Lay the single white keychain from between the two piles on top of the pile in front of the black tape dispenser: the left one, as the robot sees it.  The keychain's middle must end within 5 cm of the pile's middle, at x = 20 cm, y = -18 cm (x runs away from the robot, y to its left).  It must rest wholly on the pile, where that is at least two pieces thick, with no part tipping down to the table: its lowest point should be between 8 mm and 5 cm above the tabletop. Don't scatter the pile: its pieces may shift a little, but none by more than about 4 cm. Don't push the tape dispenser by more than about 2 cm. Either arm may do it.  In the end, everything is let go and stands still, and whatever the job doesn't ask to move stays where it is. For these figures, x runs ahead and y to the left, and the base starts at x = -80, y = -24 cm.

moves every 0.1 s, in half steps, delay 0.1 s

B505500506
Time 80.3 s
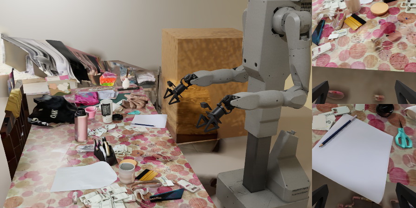C519 R518691783426565482465487593089e662655825 L559680641427558464468518593089e701655699 E500547

R499496497 L504502495 B510500508
R499496497 L504504495 B515500509
R498496499 L503504497 B518499510
R498496499 L503502497 B520499511
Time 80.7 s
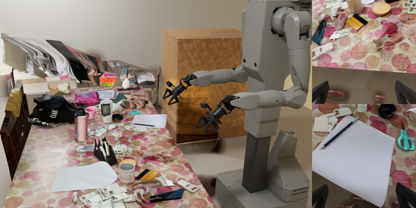C519 R517691780427565481464487592089e660655824 L559680639427558463467518593089e700655699 E500547

R499496497 L503502497 B520499511
B520499511
B520499511
B520499511
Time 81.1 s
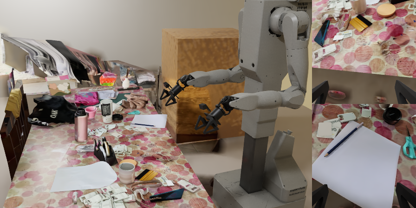C519 R511691775427565479462487592089e654655822 L557680635428558461465518592089e697655698 E500547

B520499511
B520499511
B520500511
B520500511
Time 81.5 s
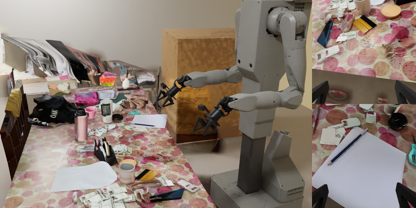C519 R506691769428565477460487591089e647655820 L555680630429558460463518591089e693655696 E500547

B520500510
B521500511
B521500511
B521500511
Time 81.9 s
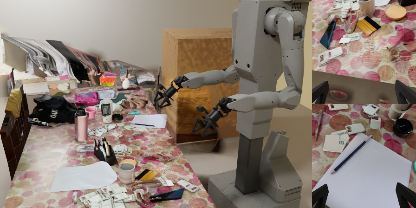C519 R501691764428565476458487590089e641655818 L553680626430558458461518590089e690655695 E500547

B520500511
B520501511
B520501511
B520501511
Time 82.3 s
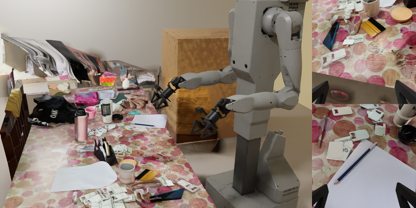C519 R496691758429565474456487589089e635655815 L552680622431558456459518589089e686655694 E500547

B521500511
B521500510
B521500511
B520501511
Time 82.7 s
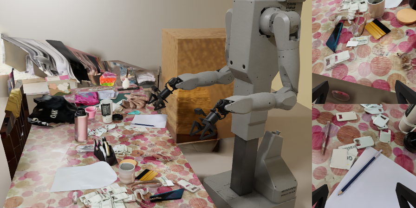C519 R492691753429565473454487588089e629655813 L550680617432558455457518588089e683655693 E500547

B520501511
B520501511
B520500511
B520500511
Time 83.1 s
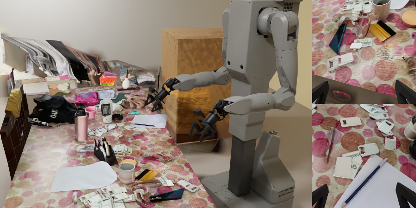C519 R487691747430565471452487587089e623655810 L548680613433558453455518587089e680655691 E500547

B521500511
B521500511
B521501511
B520501510
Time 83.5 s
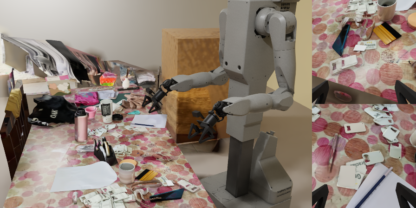C519 R483691741431565469450487585089e617655807 L547680608434558452453518586089e677655690 E500547

B520501510
B520500511
B520500511
B521500511
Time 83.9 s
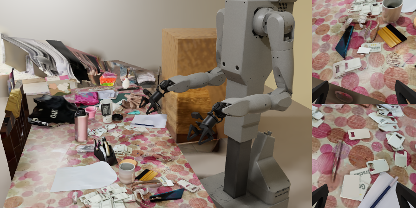C519 R478691735431565468448487584089e611655804 L546680604435558450451518585089e673655688 E500547

B521500511
B521501511
B521501511
B520501511
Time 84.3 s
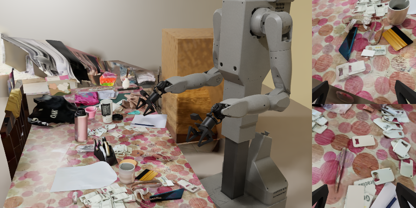C519 R474691729432565466446487583089e606655801 L544680599436558449449518584089e670655686 E500547

B520500510
B520500511
B520500511
B520500511
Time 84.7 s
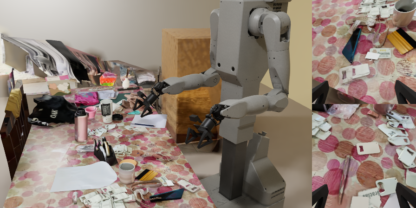C519 R470691723433565465444487582089e600655798 L543680595437558447447518583089e667655684 E500547

B521500511
B521500511
B521500511
B521500511
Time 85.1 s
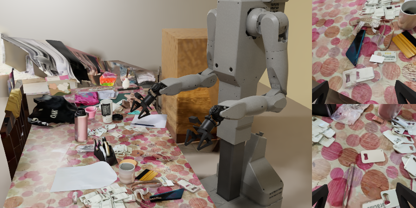C519 R466691716434565463442487581089e594655794 L542680590439558446445518582089e664655683 E500547

B520501511
B520501510
B520501511
B520500511
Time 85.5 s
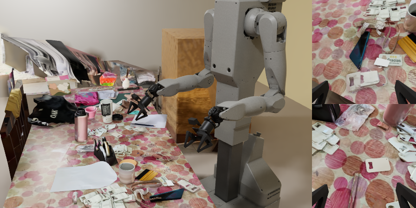C519 R463691710435565462440487579089e589655791 L541680585440558445443518580089e661655681 E500547

B515500507
B511500504
B506500502
hold
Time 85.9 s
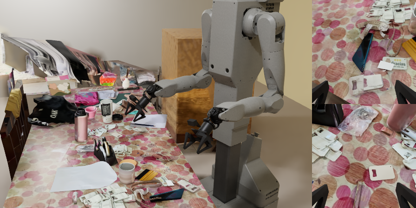C519 R460691705435565461439487578089e585655788 L540680582441558444442518580089e659655679 E500547

hold
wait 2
R489504502507486497500
R479508505515470496500
R461506517520464500494
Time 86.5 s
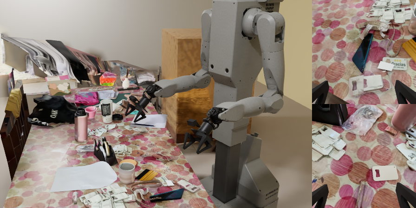C519 R461692703440568457433488574089e581654790 L540680582441558444442518580089e658655679 E500547

R449498527522464501494
R452500522522462501493e388460567
R458504517521462498500e389456559
R460508515521462498495e391450550
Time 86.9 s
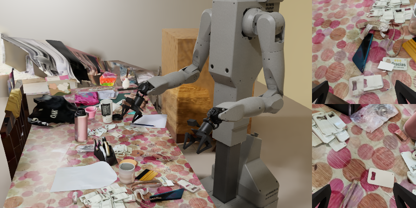C519 R456694705453574452417482553081e563649802 L540680582441558444442518580089e658655679 E500547

R453504521520462500500
R450500521519464501495
R449500520519464501500
R455504515519464501495
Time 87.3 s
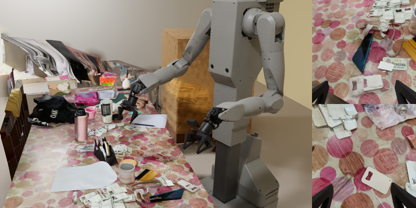C519 R451698707469582451405480526075e544640809 L540680582441558444442518580089e658655679 E500547

R460506511518466498500
R459504513517466500495
R459504510517466500500
R461506509517466500495
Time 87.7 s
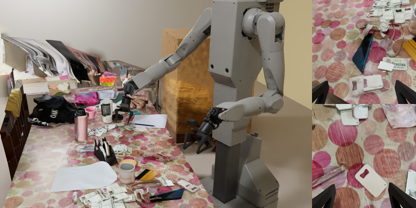C519 R447702709484588456402482498068e530632809 L540680582441558444442518580089e658655679 E500547

R463508508517466500500
R467508506516466499500
R468510504517466497500
R472512502517466497500
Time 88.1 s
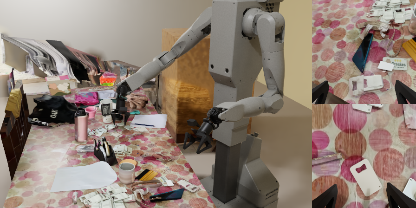C519 R443706712497594465405486471065e521626802 L540680582441558444442518580089e658655679 E500547

R472512497516466499500
R481512492514466498500
R487512491512472497500
R489508492510478497500
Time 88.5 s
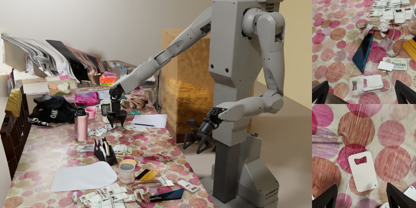C519 R440710713507597477415493448065e514622793 L540680582441558444442518580089e658655679 E500547

R490502493503488500500
R493504493504490501500
R497510498508484499500
R496512499510480497500
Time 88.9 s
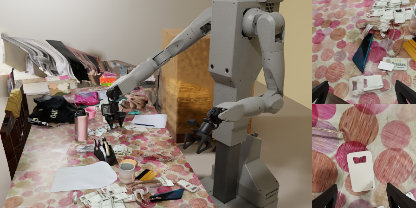C519 R438712714510598483421497439065e512621787 L540680582441558444442518580089e658655679 E500547

R495506489507482497500
R493500490503490500500
R496496492
R498498496
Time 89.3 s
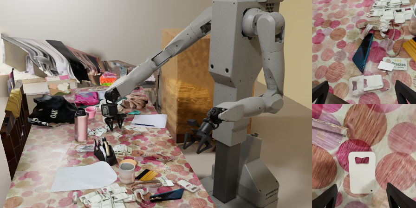C519 R438714713513598488427501431065e511620782 L540680582441558444442518580089e658655679 E500547

hold
hold
hold
hold
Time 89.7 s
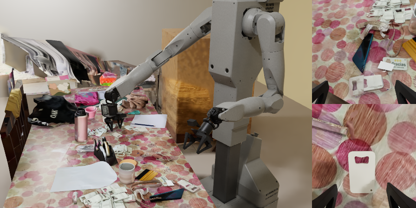C519 R438714713513598488427501431065e511620781 L540680582441558444442518580089e658655679 E500547

R502514497
R504528498
R506534499500498500500
R507528497
R502514497
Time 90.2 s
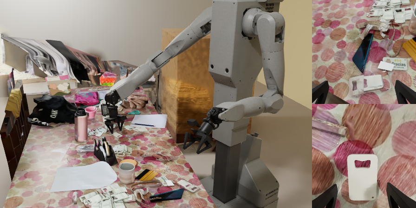C519 R438719713513598488428501431065e511621779 L540680582441558444442518580089e658655679 E500547

R500510497
R498510499
R500514500
R500514500
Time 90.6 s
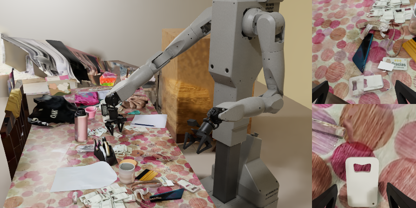C519 R438721713513598488428501431064e512621776 L540680582441558444442518580089e658655679 E500547

R501512498
R500508497
R500506497
R500506497500500500468
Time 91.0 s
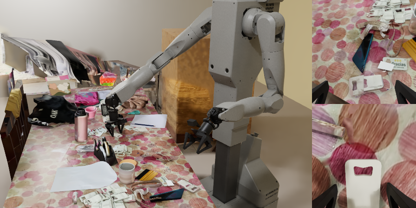C519 R439723713513598488428502431064e512622774 L540680582441558444442518580089e658655679 E500547

R500506497500500500468
R498504496499500502481
R499504494498500503491
R501504496499500502491
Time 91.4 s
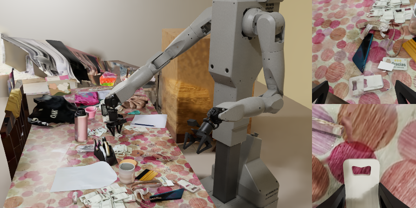C519 R438723713514598489428502430042e512621773 L540680582441558444442518580089e658655679 E500547

R500504500499500502491
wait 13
R500488500
R500474500
R510448483501504498490
R511430471503512500490
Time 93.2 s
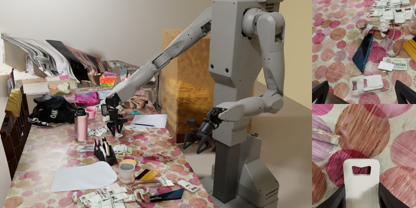C519 R439720710512599488429500430042e512621775 L540680582441558444442518580089e658655679 E500547

R510440451500516500490
R516460440500516497490
R518476444501516496490
R526482433500514497490
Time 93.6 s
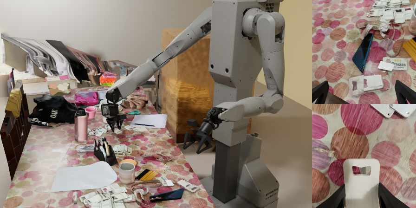C519 R440711702510599488421500439042e512621777 L540680582441558444442518580089e658655679 E500547

R525484424498516499490
R520484431500514497490
R518486430500514497490
R518490427500518497490
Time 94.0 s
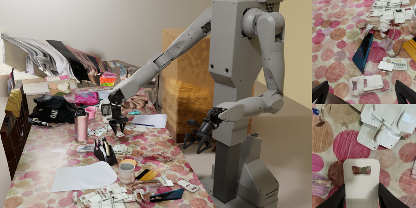C519 R445710689509599487415501447042e513622769 L540680582441558444442518580089e658655679 E500547

R518494434498516499490
R523498430500514497490
R521500429500516497490
R519500432500516497490
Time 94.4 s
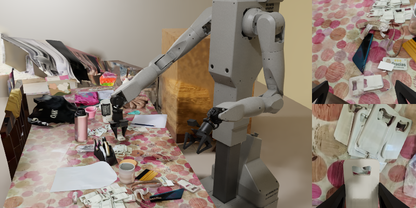C519 R448710676507599486409501458042e515623759 L540680582441558444442518580089e658655679 E500547

R519504440500512497490
R514508453500508497490
R510510465500506497490
R507508473
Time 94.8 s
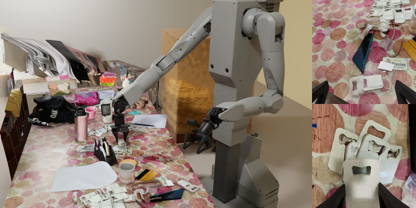C519 R451713666506599485407500464042e518622748 L540680582441558444442518580089e658655679 E500547

R506504477500504497490
R505500479
R504500483
R503502490
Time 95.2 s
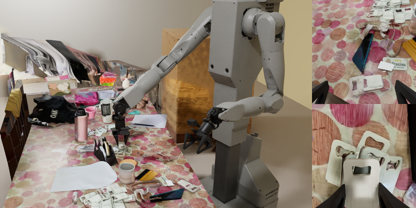C519 R452715662506599485406500466042e520621742 L540680582441558444442518580089e658655679 E500547

R502506494
R501508498
R503504500
R502498497
